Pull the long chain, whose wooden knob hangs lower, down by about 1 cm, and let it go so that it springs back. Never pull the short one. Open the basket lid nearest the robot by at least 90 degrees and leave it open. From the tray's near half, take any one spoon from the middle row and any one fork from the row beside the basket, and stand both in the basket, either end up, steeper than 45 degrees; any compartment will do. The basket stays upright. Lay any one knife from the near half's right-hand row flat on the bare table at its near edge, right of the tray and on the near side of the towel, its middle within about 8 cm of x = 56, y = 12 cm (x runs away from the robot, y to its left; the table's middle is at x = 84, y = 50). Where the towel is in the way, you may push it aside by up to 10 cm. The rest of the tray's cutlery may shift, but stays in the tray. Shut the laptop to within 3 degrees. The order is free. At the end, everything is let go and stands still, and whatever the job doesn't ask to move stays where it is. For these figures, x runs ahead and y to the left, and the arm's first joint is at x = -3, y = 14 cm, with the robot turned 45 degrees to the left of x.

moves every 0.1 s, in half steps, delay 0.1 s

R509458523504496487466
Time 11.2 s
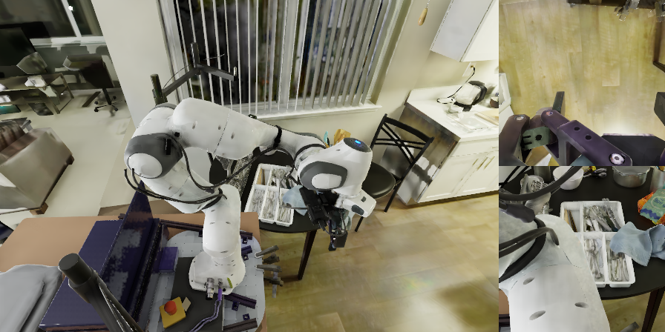C541 R562674362496599488492511599087e447583374

R521416546509492475466
R530376567513488464470
R532352580518486457479
R528344585518486455489
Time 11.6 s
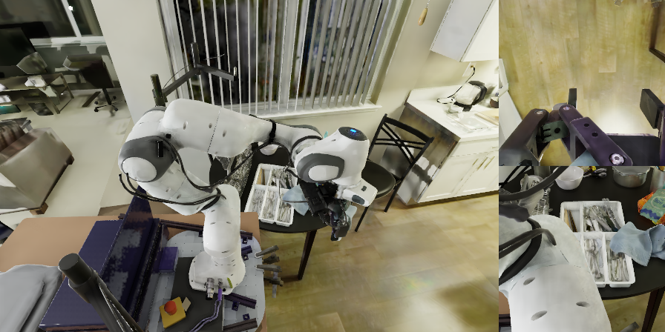C541 R566665367506599491490510599060e442585372

R526346585518484455500
R526348583518484455500
R530350585518484457500
R532352584518484457500
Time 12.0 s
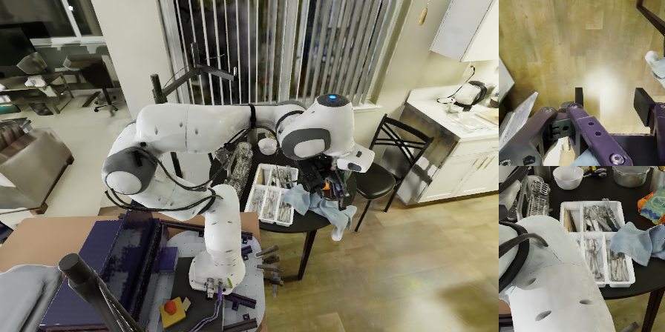C541 R571643378529596500486504599054e432592369

R532352584518484457500
R534352584518484457500
R532352584518484457500
R532352584516484457500
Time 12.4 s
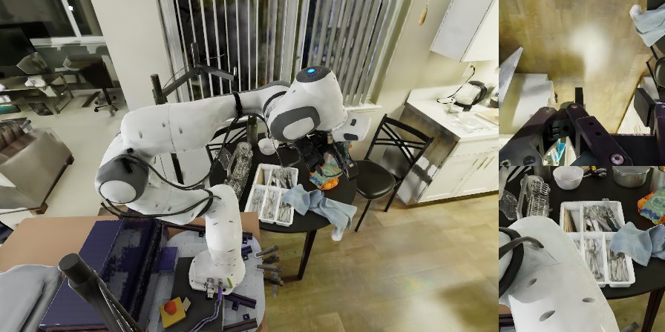C541 R575622390549587510480500598054e428595366

R532352584516484459500
R532350584516484459500
R532350584516484459500
R534350586516482459500
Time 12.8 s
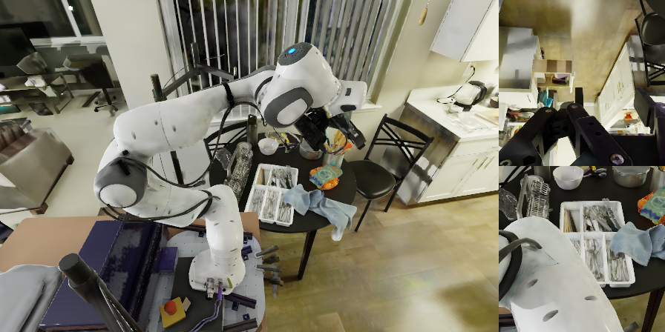C541 R580600401566573520473498596054e427596363

R536350586516482459500
R539350587516482459500
R543350587516482459500
R543350587515482460500
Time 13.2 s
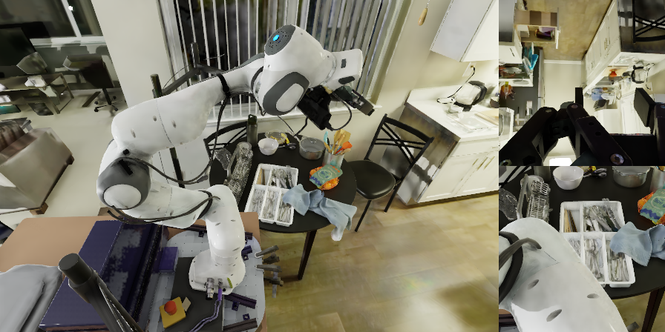C541 R584579412578555530466497594054e429595361

R543350587515484460500
R545348587514482458500
R546348586516482457500
R552350584513484464500
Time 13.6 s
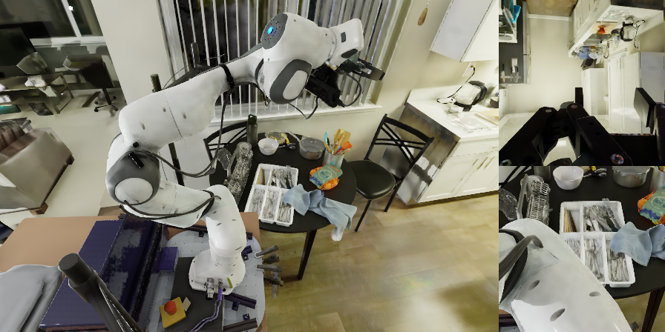C541 R588558423586534539459498591054e435590361

R558352579512486470500
R571350573507490481500
R584348569504492487500
R570386553501494494500
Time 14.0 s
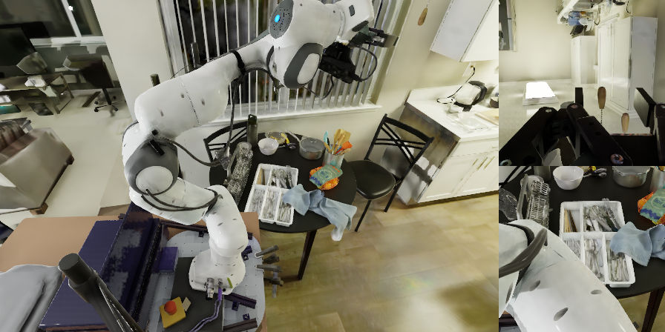C541 R594539432587519545455499589054e445585362

R554426537
R533462522
R516478512
R505484507
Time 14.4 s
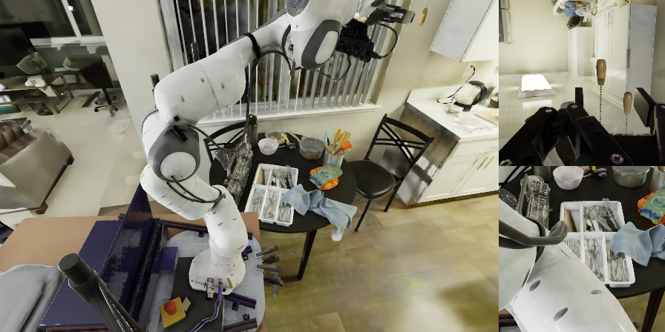C541 R602529437587517546453499588054e455580366

R501486506
R501490504
R504494501
R506498501
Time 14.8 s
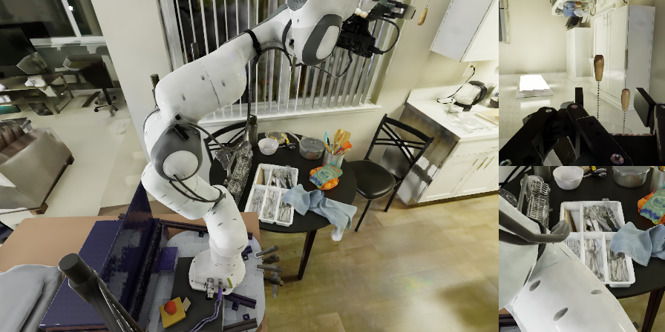C541 R601527438587517547453500588054e456580367

R504502499
hold
hold
hold
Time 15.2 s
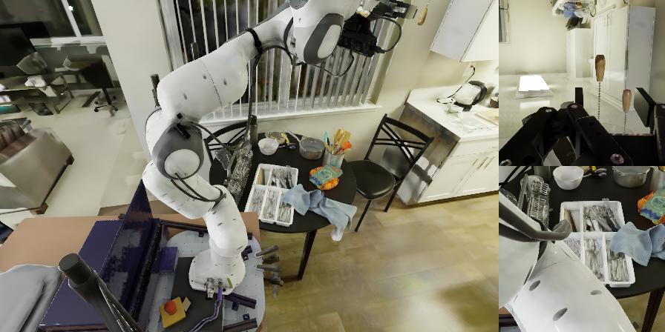C541 R602527438587518547453500588054e457579367

hold
R524506513
R548512528
R574516540
R570512537
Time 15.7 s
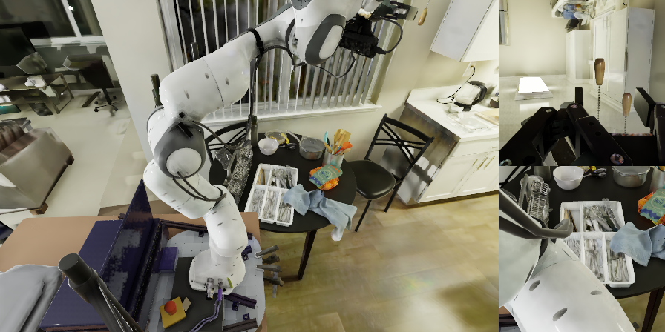C541 R605528439586519547452500588054e459579368

R579508541
R581504543
R586504549501502494500
R570500539501502494500
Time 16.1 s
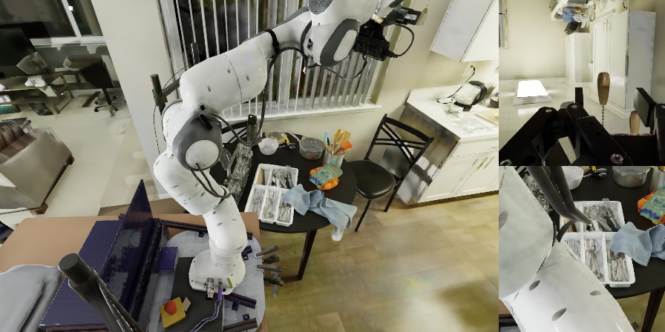C541 R615532445586520547452499588054e468577372

R566498535501502494500
R561496532
R542490524501502494460
R527488516501502494460
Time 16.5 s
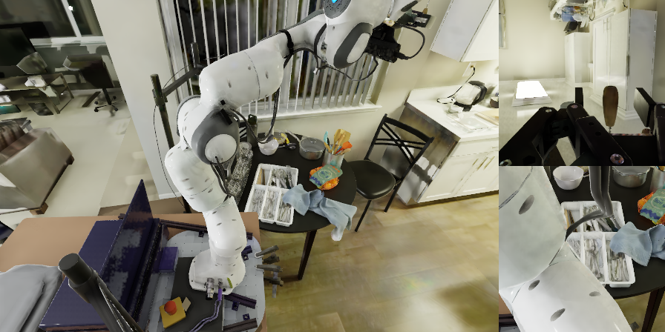C541 R624534449586519547452499588052e476576376

R514486510501502494460
R505486507499502494460
R501488506499502496468
R501490506499502496478
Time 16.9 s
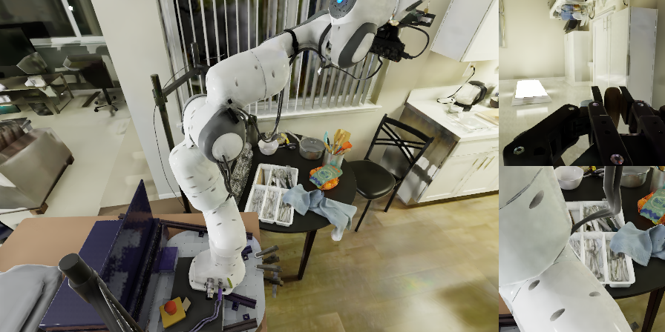C541 R627534450586519547452499588019e479576377

R501492506499502496483
R501492506501502496484
R499492506502502498484
R499494504
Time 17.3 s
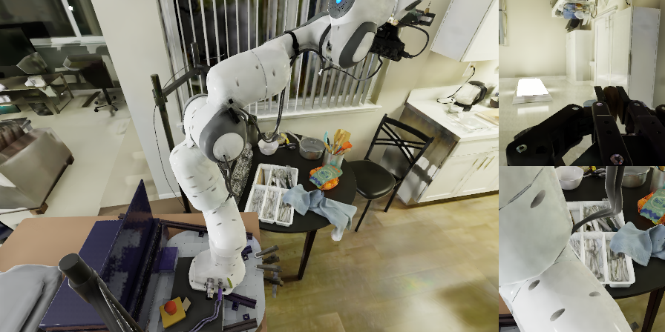C541 R627534451587518546453500588016e479576377

R498494500
R498494498
R498494498
R498512498
R498530498
R498546498
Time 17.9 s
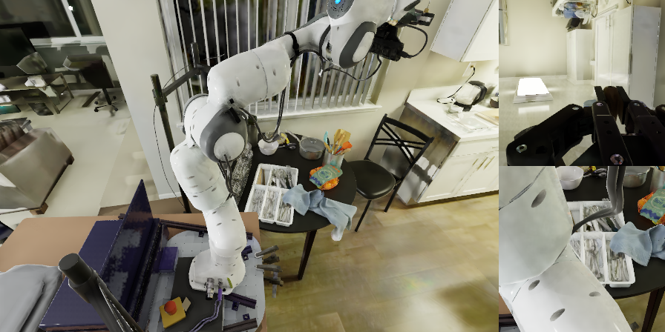C541 R627533452587517546453500588016e479576377

R497558496
R495568497
R493570495497498506490
R493576495495498509490
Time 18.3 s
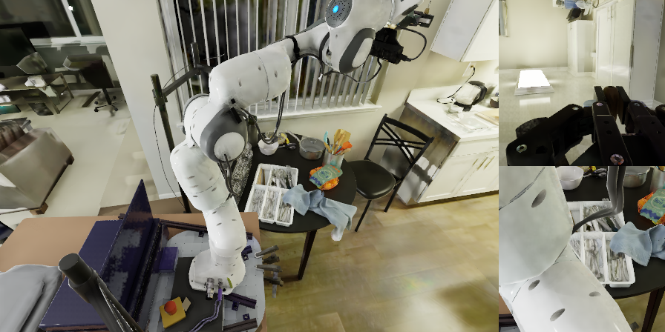C541 R628533452588513546454500589016e479576377

R491580495493498511490
R491584493493498511490
R489586493493498511490
R489588493493498511490
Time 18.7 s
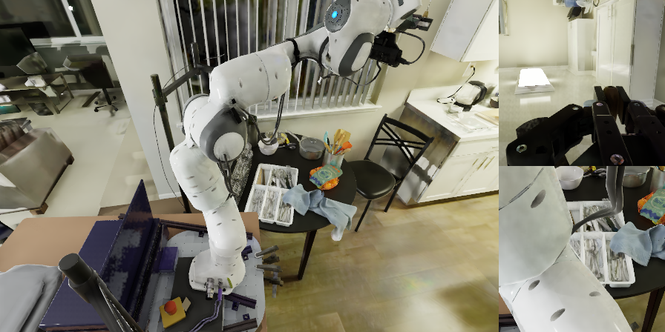C541 R628535452588512546454500589016e479576377

R491588493493498511490
R491584493493498511490
R491584495494498513490
R491584495492498515490
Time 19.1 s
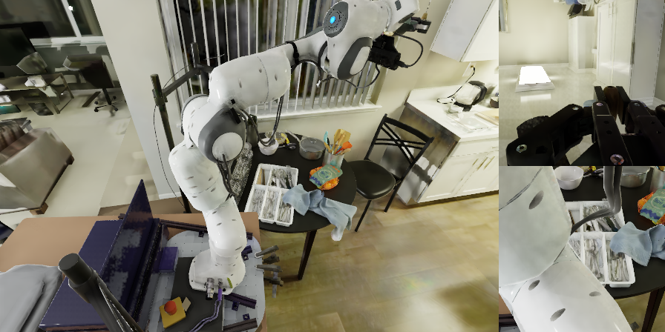C541 R628536452588510546454500589016e478576377

R493584495492496515490
R494584497492496515490
R494584497492496515490
R494584497492498515490
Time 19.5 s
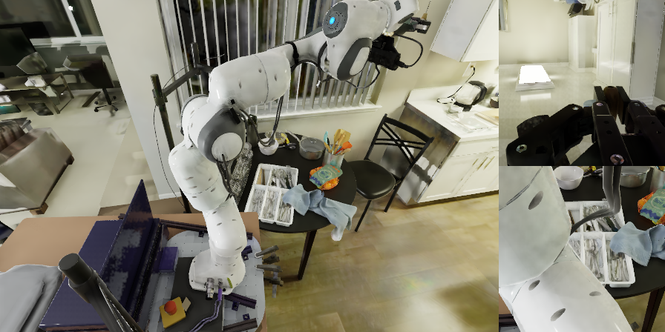C541 R628536452588510546454500589016e478576377

R494584497492498515490
R494584497492498515538
R494584497492498515538
R494584497492498515537
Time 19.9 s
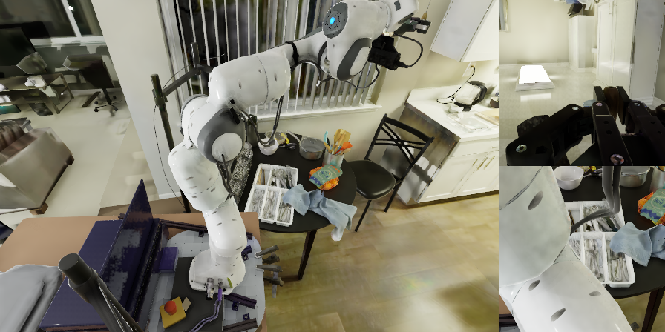C541 R628537452588511546454500589021e478576376

R492566497494496513528
R487544496497496508519
R487526494499498506511
R491512493
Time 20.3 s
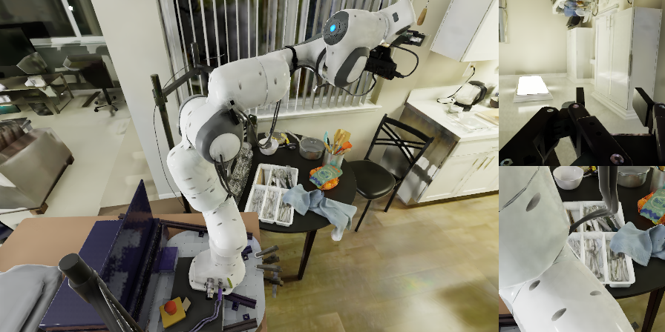C541 R628546452587516546453500588053e477576376

R497504494
hold
R506498501
R506498503
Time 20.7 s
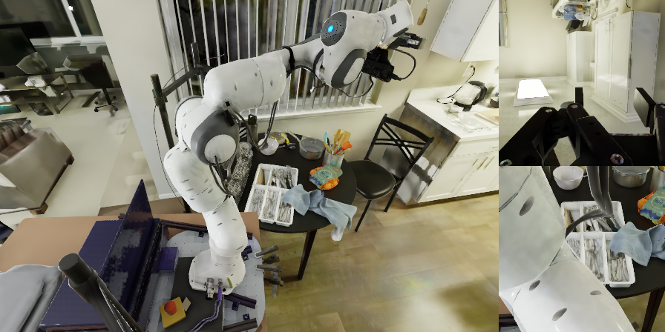C541 R626547451587517546453500588054e474576375

R507498505
R507498505
R506498503
R481504491
R454510476
R428516462
R426514462
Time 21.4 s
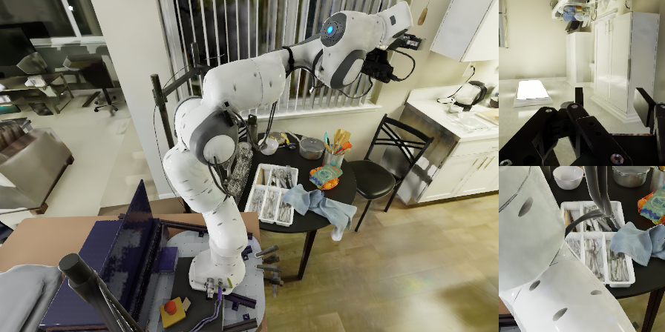C541 R625548450587518546453500588054e473576374

R425536466496498503500
R428560474493494505500
R430582479489492510500
R445570483491494509500
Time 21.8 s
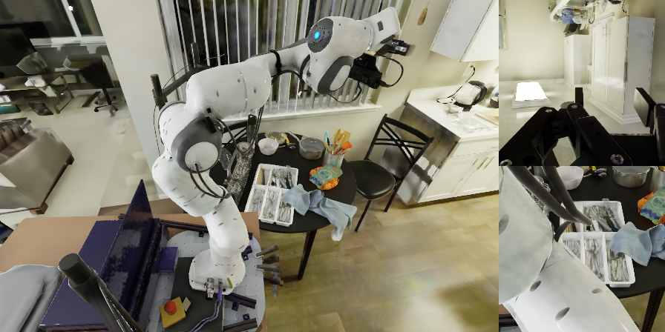C541 R616552447586520548451501587054e465578369

R454576492490492512500
R462582501488490512500
R467594507486488514500
R473578506487490510500
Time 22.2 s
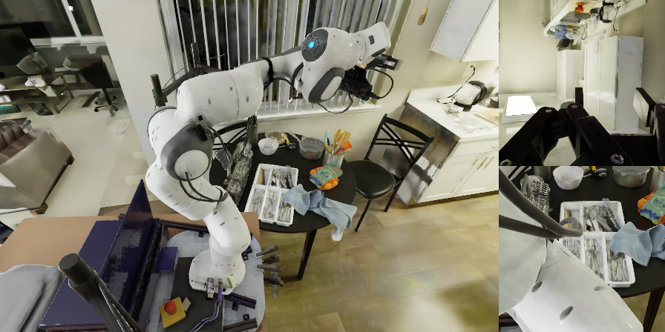C541 R610563447582527550447502585054e460579365

R473578506488490512500
R471580506488490512500
R469588508486488514500
R473572506489490510500
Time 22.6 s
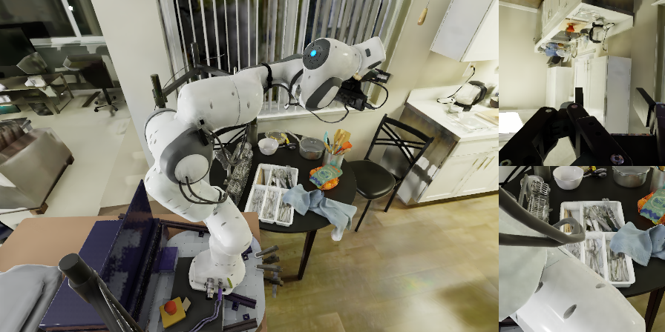C541 R608576449577536552443504582054e460579363

R473574506487490510500
R473578506488490512500
R471588508486488514500
R476570503489490510500
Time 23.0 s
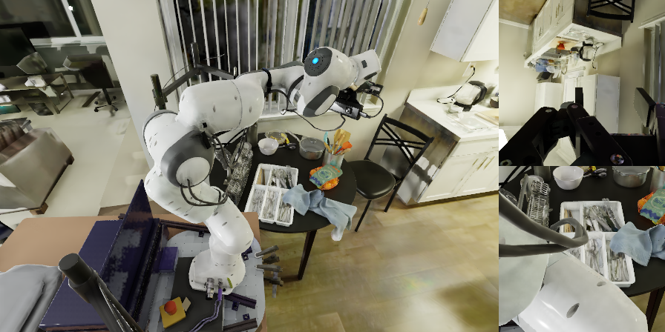C541 R605588452572545554438506578054e460579361

R476572503489490510460
R477578505488490512460
R473588508486490514460
R479570507490492512460
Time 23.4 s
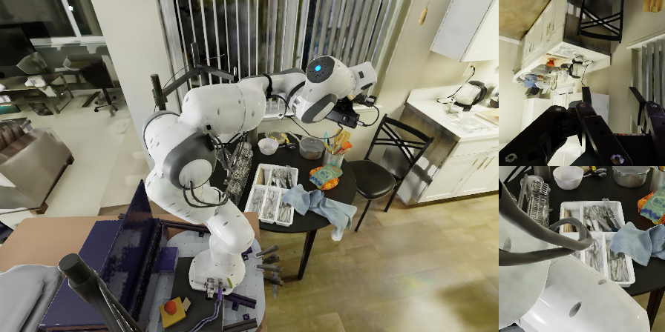C541 R602600453566553554433507574036e461579360

R481572509489490510469
R483578508488490512478
R483588510486488514487
R487572510490492512500
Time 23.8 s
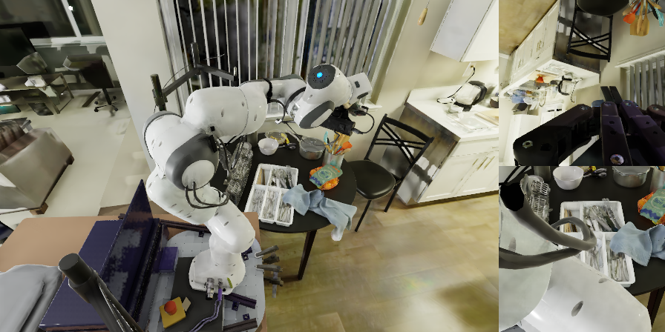C541 R599612455559560554429507570002e462579359

R488574512489492510500
R488578512488490512500
R484588512486490514500
R489572510490492512500
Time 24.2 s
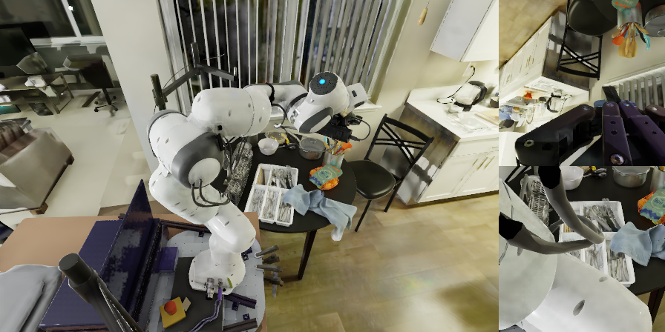C541 R596624458552567553425507565000e465578360

R491574509489492510500
R489578510488490512500
R486588512486490514500
R491570509490492512500
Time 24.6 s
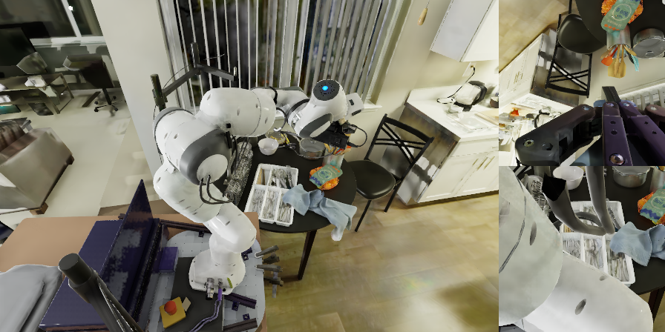C541 R594634459546573551421506562000e468578361

R491572511490492512500
R490578512488490512500
R488588512486490514500
R491572509489492510500
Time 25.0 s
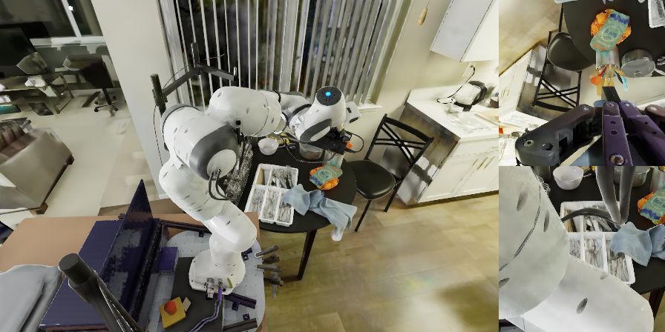C541 R591647462537580548417505556000e473577364

R493574511490492512500
R491578511488492512500
R490588512486490514500
R493570511490492512500
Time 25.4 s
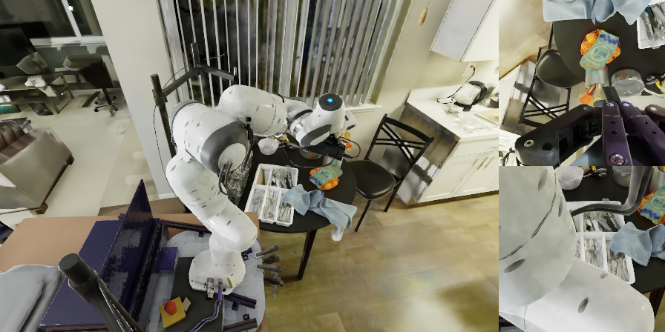C541 R588659464529585544414503551000e477576368

R495572511490492512500
R496576513488492512500
R494584515486490514500
R498568514490492512500
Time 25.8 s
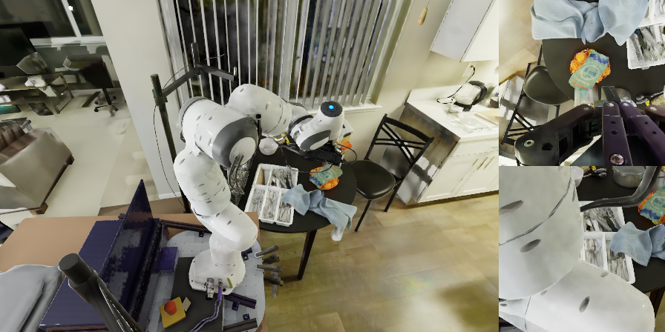C541 R585672465521589540411500546000e482576373

R501570518490492512500
R501574518488492512500
R499582520486490514500
R503568518490494512500
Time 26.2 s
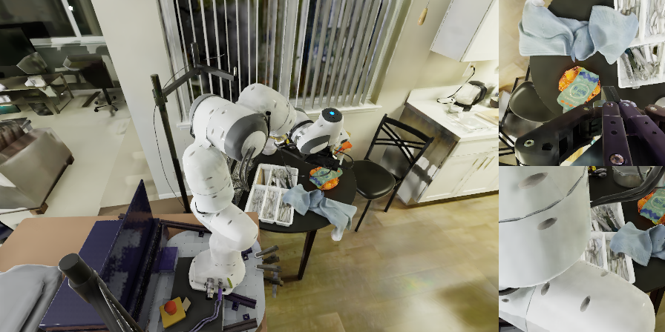C541 R583683467513593535409497541000e488577378

R503570520488494512500
R501576520488492512500
R499584522486490514500
R501570522490492512500
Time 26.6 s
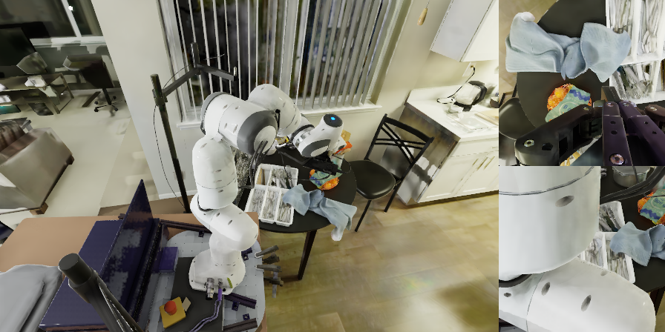C541 R580695469506595530407494537000e494578385

R501574524488492512500
R499576524488492512500
R497584525486490514500
R501570522488492512500
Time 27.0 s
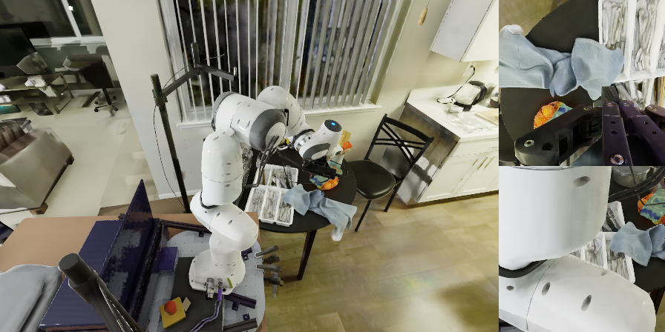C541 R578706471498597524406490532000e500581393

R503576522488492512500
R501580522488492512500
R499584522486492512500
R503572520487492510500
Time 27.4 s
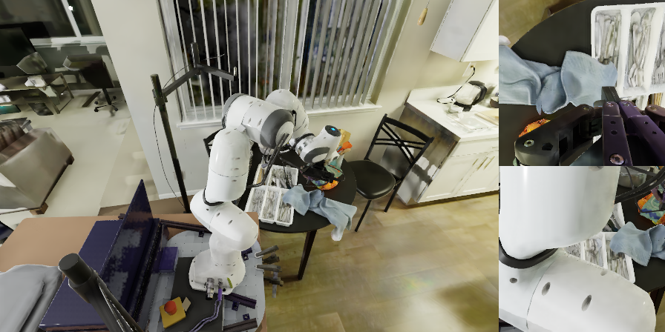C541 R575718473490598517405486528000e507586400

R504566518487494510500
R508558515489494508500
R510550511489494506500
R509542509491494505500
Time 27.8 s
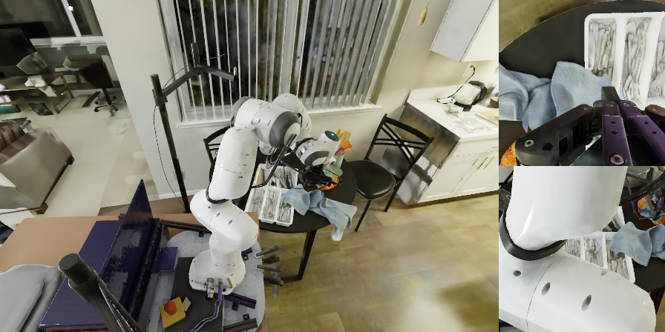C541 R573728475484598512405482525000e512591407

R511534507490496503500
R511528507492496503500
R513522504492496501500
R512520502492496501500
